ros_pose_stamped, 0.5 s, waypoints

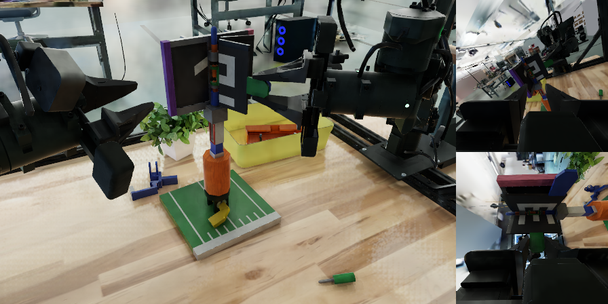R -27 -63 272, 58 81 0, -2 2 -100, 23. L -24 102 289, 33 -94 -4, -84 -28 -47, 28. Camera -391 168 452, 75 -37 -55, -45 -89 0
right_pose: {position: {x: -0.0271, y: -0.0626, z: 0.2725}, orientation: {x: -0.669, y: 0.227, z: -0.206, w: 0.677}}
right_gripper: {position: 0.0235}
left_pose: {position: {x: -0.0242, y: 0.1021, z: 0.2893}, orientation: {x: 0.471, y: -0.547, z: 0.646, w: 0.249}}
left_gripper: {position: 0.0283}

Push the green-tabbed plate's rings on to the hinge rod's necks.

right_pose: {position: {x: -0.0133, y: -0.0819, z: 0.2713}, orientation: {x: -0.693, y: 0.123, z: -0.108, w: 0.702}}
right_gripper: {position: 0.0000}
left_pose: {position: {x: -0.0242, y: 0.1021, z: 0.2892}, orientation: {x: 0.471, y: -0.548, z: 0.645, w: 0.249}}
left_gripper: {position: 0.0297}
